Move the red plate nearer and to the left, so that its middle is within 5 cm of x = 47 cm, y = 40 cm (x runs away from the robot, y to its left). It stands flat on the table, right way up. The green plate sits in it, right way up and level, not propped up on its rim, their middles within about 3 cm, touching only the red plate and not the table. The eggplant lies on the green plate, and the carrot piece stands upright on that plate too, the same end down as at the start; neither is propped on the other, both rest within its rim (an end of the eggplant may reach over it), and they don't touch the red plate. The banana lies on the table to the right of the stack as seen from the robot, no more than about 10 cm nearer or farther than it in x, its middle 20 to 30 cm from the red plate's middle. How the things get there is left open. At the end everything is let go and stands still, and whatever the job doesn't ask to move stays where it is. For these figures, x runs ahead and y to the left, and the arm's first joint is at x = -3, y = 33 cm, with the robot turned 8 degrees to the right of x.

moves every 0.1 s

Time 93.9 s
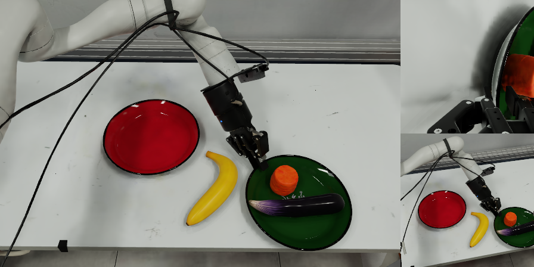C551 R537658350548570447546429447025e419579376

R502505496
R501504497
R501502499500501500475
R500502500500500500475
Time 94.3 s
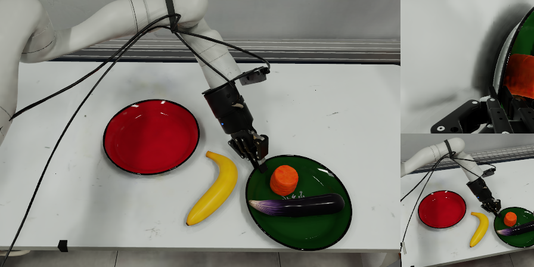C551 R538659349547570447546429447009e419579376

R500501500500500500487
R500500500500500500495
R499501500499500500495
R500501500500500500495
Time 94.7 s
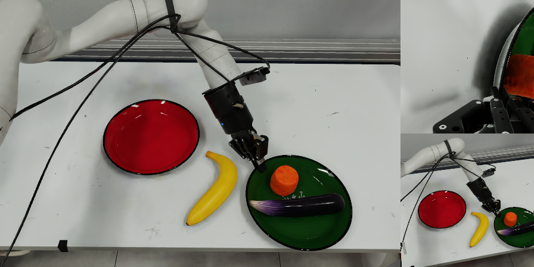C551 R538660349547570447546429447006e419579376

R500495500
R500489500
R500485500
R502482500
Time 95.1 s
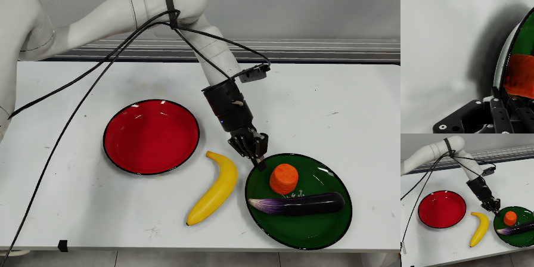C551 R537657349547571447546429447006e419577376

R502481500
R502481500
R502481500
R503481500
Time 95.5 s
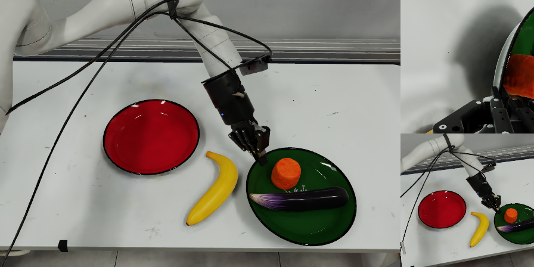C551 R537651349547571447547429447006e419574375

R503482500
R502482500
R502488500
R502493500
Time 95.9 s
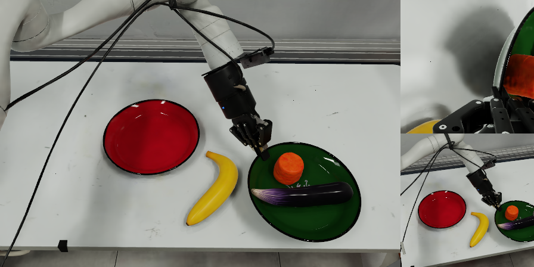C551 R537646349547571447546429447006e419572375

R502497499
R502497500
R501498500
hold
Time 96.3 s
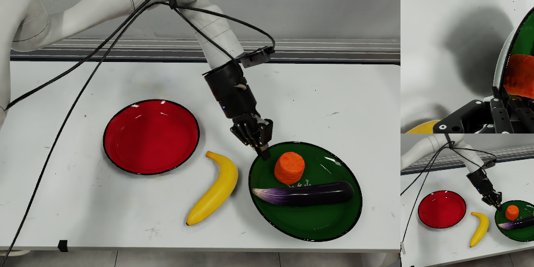C551 R538646349547570447546429447006e419572375

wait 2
R497499503e498500500
R486498513500498500495e487500500
R471497527501495501495e472500500
R456497540502493501495e457500499
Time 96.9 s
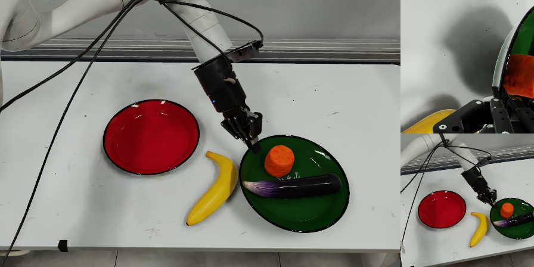C551 R530645355549571449548430448006e412572375

R443496547502492501494e446500497
R431496550501490501494e436501493
R421496550501489500494e428503488
R413497547502488501495e424504482
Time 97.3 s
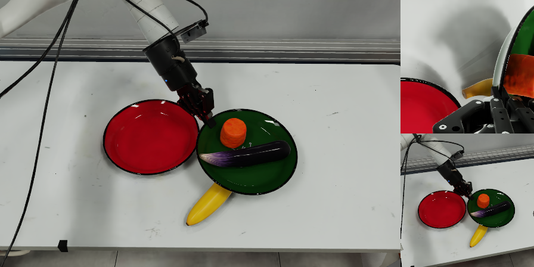C551 R503643373553573457555431453006e388572371

R409499541501487501494e424506476
R410499533501487500494e427508472
R412501525500488501494e432510468
R418502517500489501494e441511468
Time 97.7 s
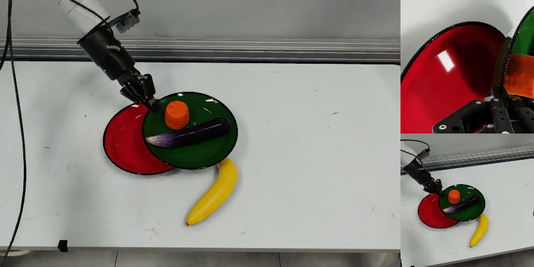C551 R468643385558574466563433461006e362575361

R428503510500490500494e449510468
R440503505500492500494e458509471
R455503503499494500494e470508478
R473502501499496500494e483505486
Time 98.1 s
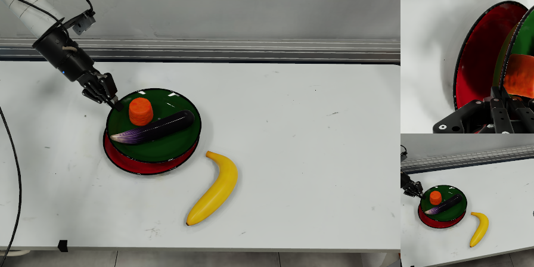C551 R447644387561574472567433468006e347578351

R489502500e492502494
R497501500
hold
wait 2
R499505500
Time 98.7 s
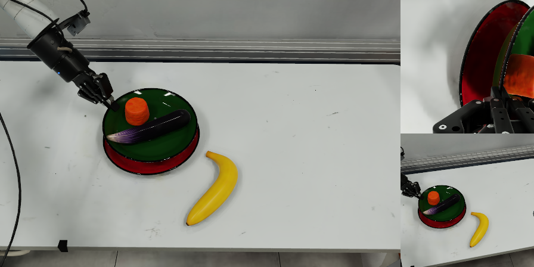C551 R445645387561574472567433469006e345579350

R499509500
R499511499500500499494
R499512498
R499512499499500499494
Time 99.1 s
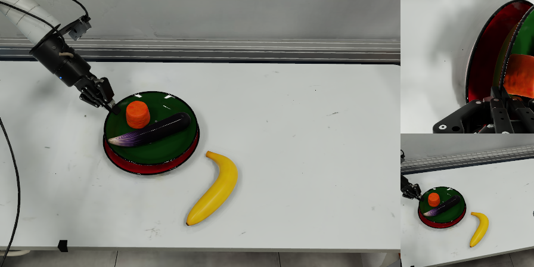C551 R445649387562573472566432468006e344580349

R499512499
R499512499499500499494
R499511499
R499510499
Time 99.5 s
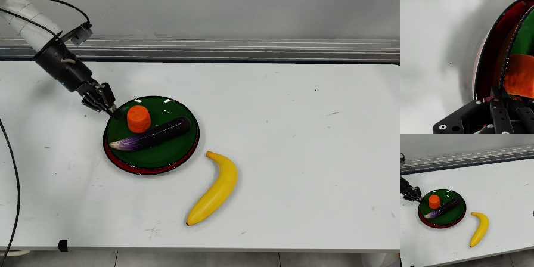C551 R445653387563572472565431468006e344581349

R499509499
R499507499
R499505499
R500503499500499499514
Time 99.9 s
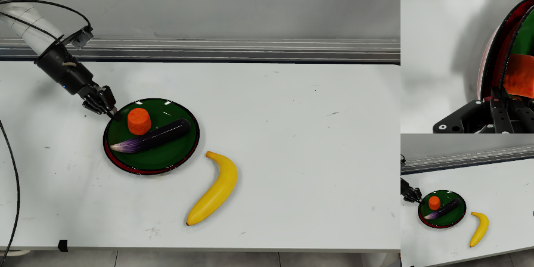C551 R445655387563572472565431469007e344582349

R500502499500499499508
R498502499499500500505
R497503500
R498503500
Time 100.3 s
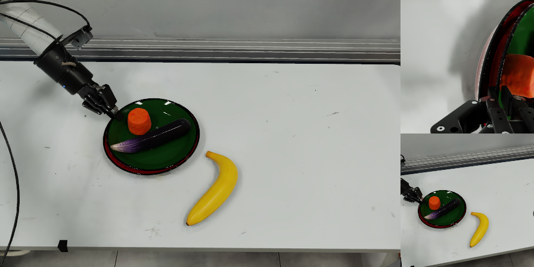C551 R446654386564571472564430469013e344582348

R498503499
R497501500503500506500
R497499501505500512500
R497496501507501514509
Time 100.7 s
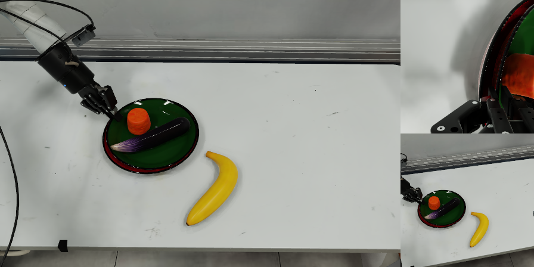C551 R444655386556579475572439467014e345580349

R499494501508501515509
R499493502508501515508
R500493502508502514500
R499490503507502511500
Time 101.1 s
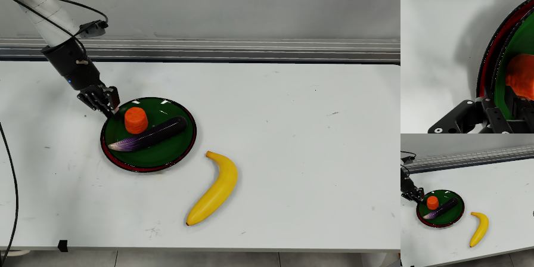C551 R442654387537591484583459462023e351573353

R497488503505501509500
R499485502503501505500
R503483500
R503483500
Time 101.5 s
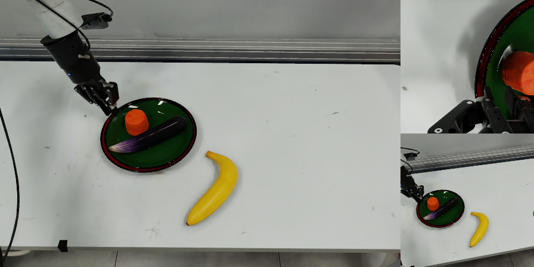C551 R441649388531594487585466460023e354569355

R502483500
R502483500
R502482500
R502482500
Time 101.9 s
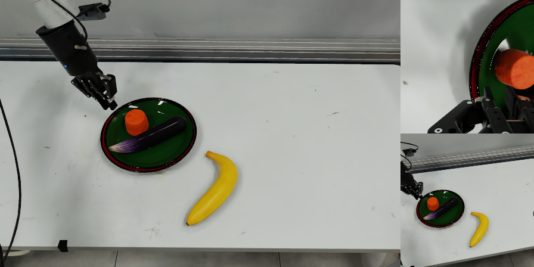C551 R441643388531594487585466460023e355567355

R502484500
R502484500500500499540
R502483500500500499540
R502482500500500499540
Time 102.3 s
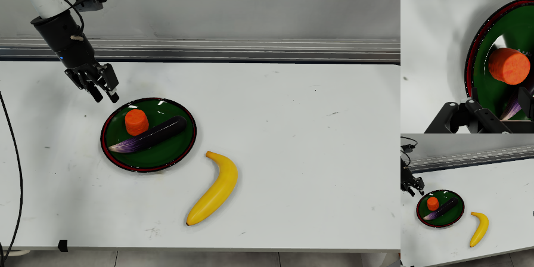C551 R441638388531594487585466460061e356565355

R503482500500500500535
R502484500500500500523
R503484499500501499510
R502484499
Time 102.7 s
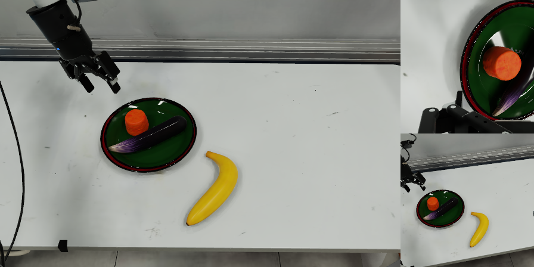C551 R442632388531594487585466460089e358562355

R502484500
R502489500e502489498
R502494499e501491497
R501496500
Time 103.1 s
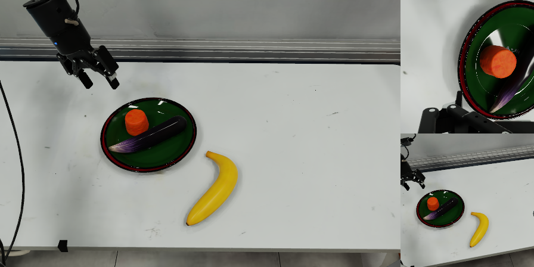C551 R442629388532594487585466460089e358560355

R502497500
R502498499
R501498499
hold
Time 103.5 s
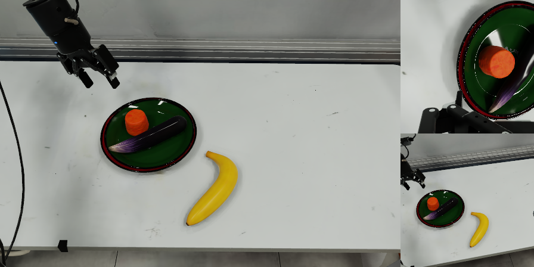C551 R442629388532594487585466460089e358560355

hold
hold
hold
hold
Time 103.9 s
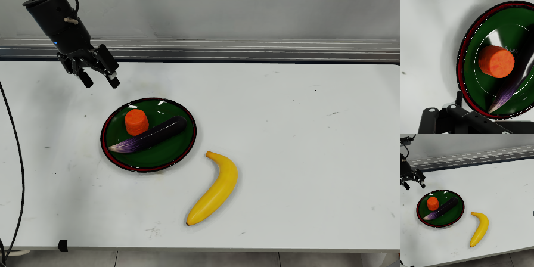C551 R442629388532594487585465460089e358559355

hold
hold
hold
hold
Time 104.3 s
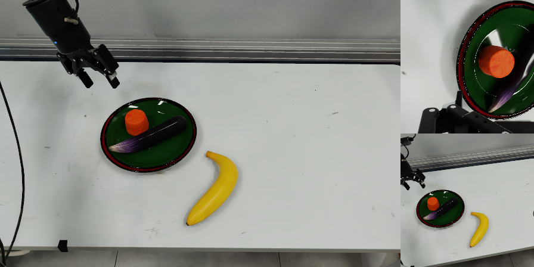C551 R442629388532594487585465460089e358559355

hold
hold
hold
hold
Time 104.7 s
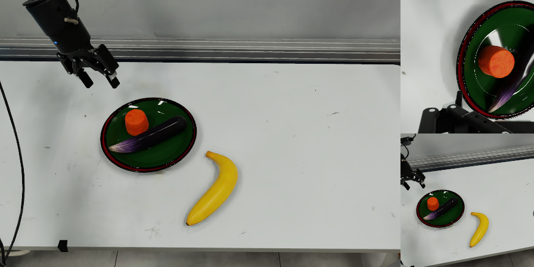C551 R442629388532594487585465460089e358559355

done
